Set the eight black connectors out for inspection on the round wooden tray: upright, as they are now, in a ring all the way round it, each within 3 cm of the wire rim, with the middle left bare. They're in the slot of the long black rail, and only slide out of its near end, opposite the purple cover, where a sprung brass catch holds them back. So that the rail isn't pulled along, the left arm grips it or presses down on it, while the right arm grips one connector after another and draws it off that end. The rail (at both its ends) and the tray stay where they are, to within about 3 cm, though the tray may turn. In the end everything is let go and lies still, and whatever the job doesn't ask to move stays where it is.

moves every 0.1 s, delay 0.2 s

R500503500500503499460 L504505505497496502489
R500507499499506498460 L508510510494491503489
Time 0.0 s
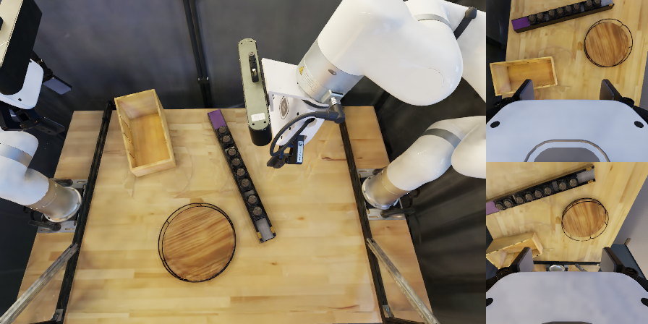C565 R513618314467594493511496401089e635585297 L415608327537593506486499599089e298596318

R500515497499510497469 L517522523490485506492
R500521496499513497489 L524531532487482508500
R500531494499514496500 L529540540485479510500
R500537494498514495500 L530542542484478510500
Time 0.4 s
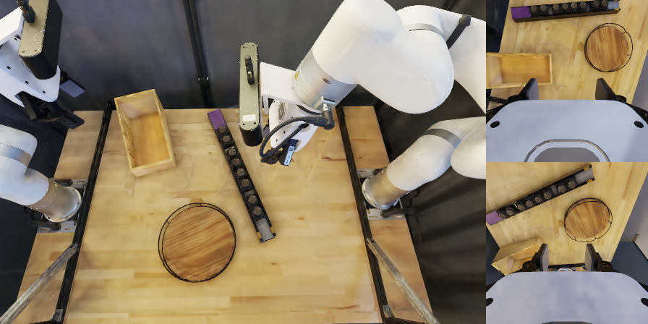C565 R513625313469595497492494400050e634586294 L423617337529596499462513592079e307590317

R500542493498514495500 L531543543484478510500
R500543493498515495500 L531542544485477510500
R501545493499515495500 L531543544485477511500
R501545493499515495500 L531543545485478511500
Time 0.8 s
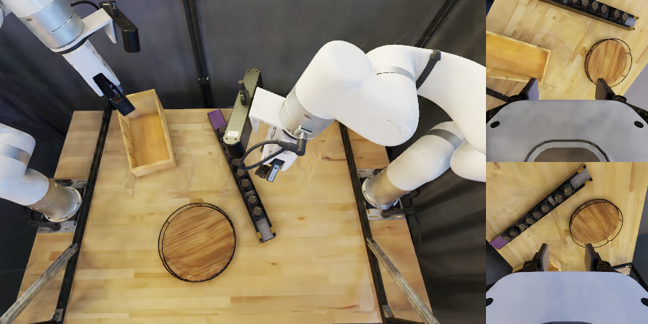C565 R512639311474597499472492404050e633588291 L435631351521597485437525573079e325581318

R502545493498514494500 L530543546485477511500
R501544493498514494500 L530544546486477511500
R501544494498515495500 L530546547486477511500
R501545493498514495500 L529547546486478511500
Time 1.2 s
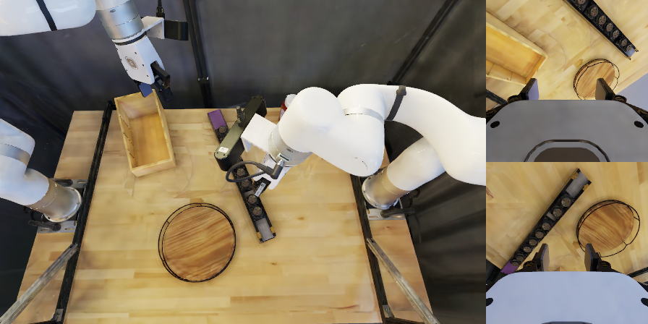C565 R512656309481598502450492414050e629589288 L448648368516593468414529542079e356579322

R502545494498514494500 L528550545487478511500
R502545494498514494500 L528551542487478511500
R502545494499514495500 L527553538486479511500
R503545494499515495500 L527555535486480510500
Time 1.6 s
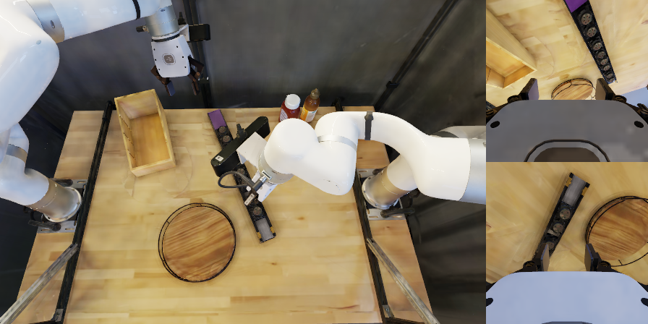C565 R511674307487599502431493428050e622589286 L460665385518586453403522504079e386591332

R503543495498514495500 L525559530486481509500
R502542496498514494500 L523561526486481509500
R503535497498514494500 L516561518489486507500
R502528496498513495500 L511560510492491505500
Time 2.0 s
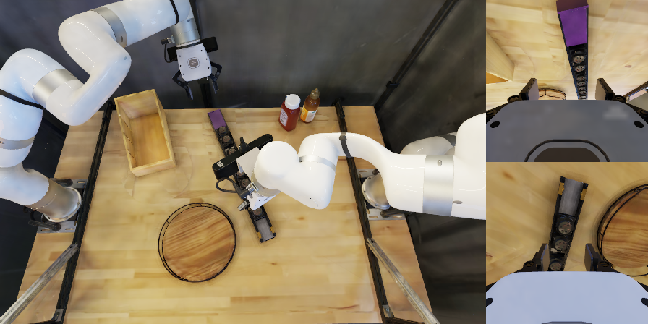C565 R512693306496600502414497449050e613591284 L470691400525577441406505467079e400612350

R501518498499510497500 L506543503496496502500
R501512499499507498500 L501529500
R501506499500503499500 L501511499
R501502500 L500504499
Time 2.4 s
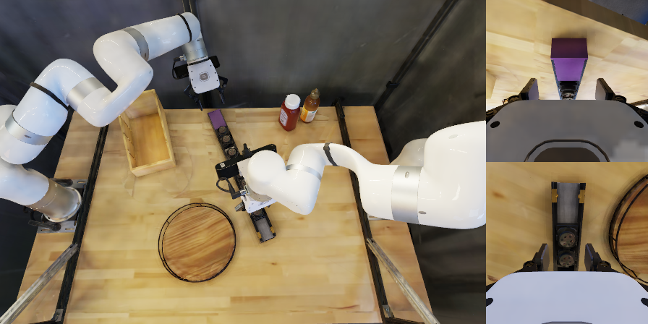C565 R512699305499600500408499461050e608592282 L472705402526574438408501462079e402623357

hold
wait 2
R500508500 L501508498
R500515499 L502516496
R501522499 L502523492
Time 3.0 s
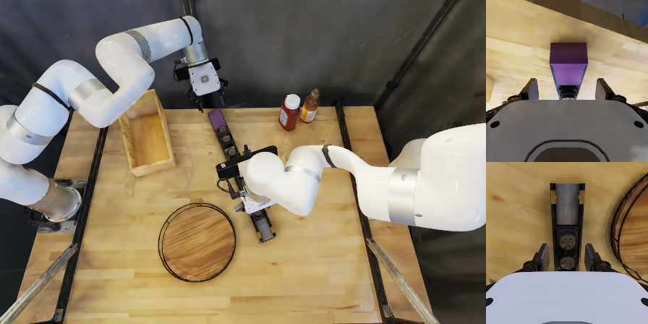C565 R512701305499600500408499462050e606594281 L473708402526574439408501462079e403625357

R501524499 L503525491
R502519499 L502519493
R502514498 L500513495
R501507499 L500506498500500501460
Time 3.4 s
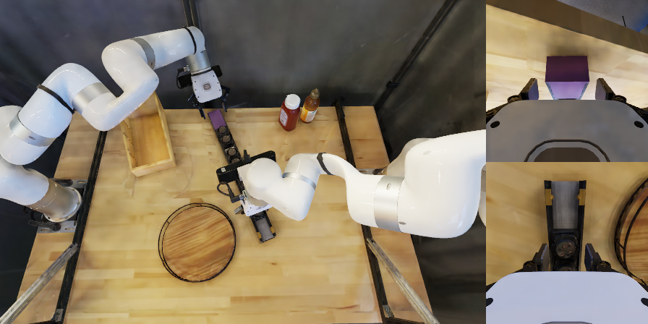C565 R512709305500600500408500462050e603595280 L474716399526574438408501462079e404627357

R501502500 L500502499500500501460
L500500500500500500460
L500500500500500500460
L500500500500500500460
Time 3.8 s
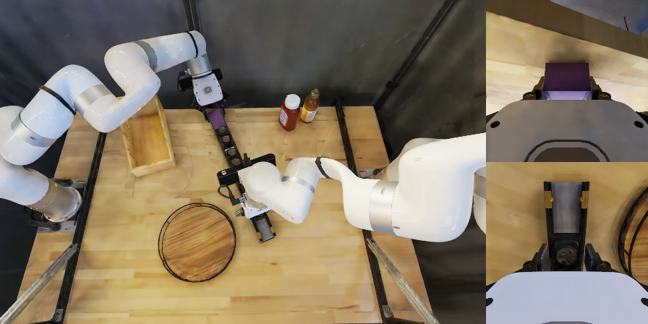C565 R512710305500600500408500462050e602596279 L474717399526574438408500462054e405627357

L500500500500500500460
R500500500500501500460
R500500500500501500460
R501499497500500500461
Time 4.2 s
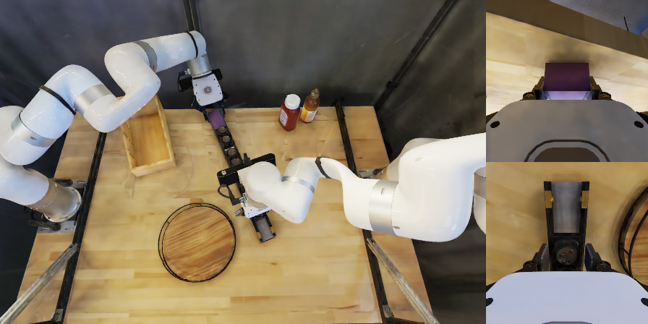C565 R512710305500600500407500462039e602596279 L474717399526574438408500462054e405627357

R502498495500500500468
R507499482500500500468
R512500471500500500468
R514500466
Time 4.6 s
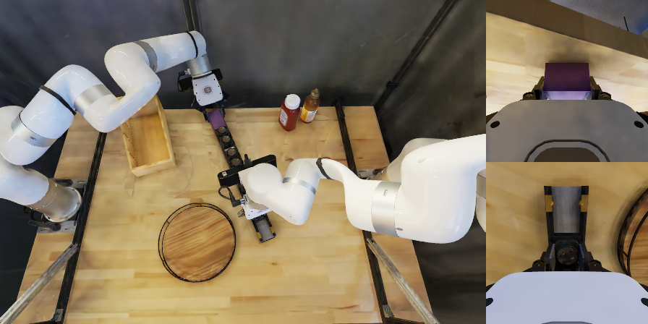C565 R513710302500600501407500463033e605596279 L474717399526574438408500462054e405627357

R513500468
R512500469
R512500469
R513500469
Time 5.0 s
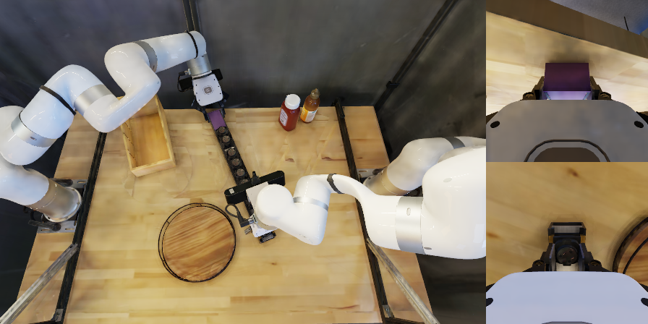C565 R519710288500600501407500463033e612596277 L474717398526574438408500462054e405627357

R513500469
R508491473
R504482477
R484472491499498501490
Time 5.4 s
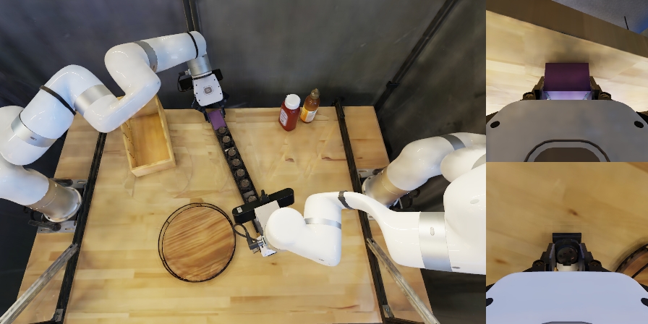C565 R524709276501600501408501462033e617597276 L474717398526574438408500462054e405627357

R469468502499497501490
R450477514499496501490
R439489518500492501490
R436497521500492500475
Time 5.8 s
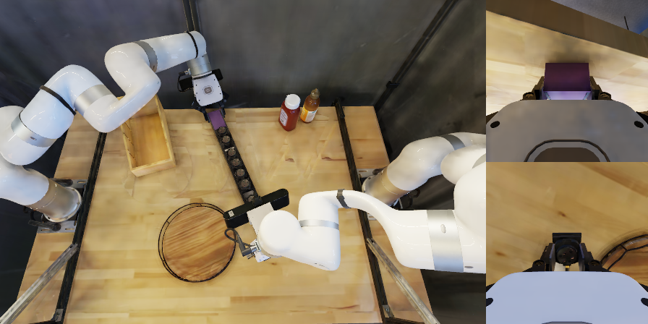C565 R513698276500600500410500457025e612598276 L474717398526574438408500462054e405627357

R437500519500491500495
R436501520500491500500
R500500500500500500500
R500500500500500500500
